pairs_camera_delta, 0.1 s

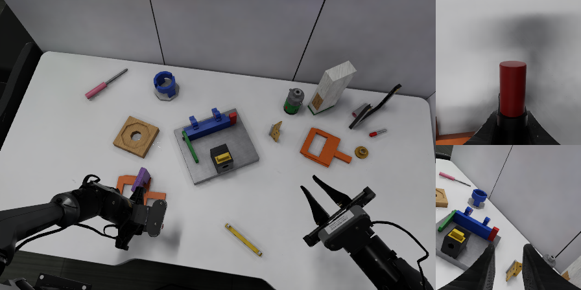R 176 79 620, -52 -69 50, 73 -66 -16, 21. L -182 198 829, 21 42 88, -22 90 -38, 17. Camera 870, 0 -38 -92

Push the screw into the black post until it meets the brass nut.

R: grip=-1 | L: position x=+31 y=-23 z=-27 rotation rx=+6.8 ry=+3.4 rz=-0.1 grip=-17
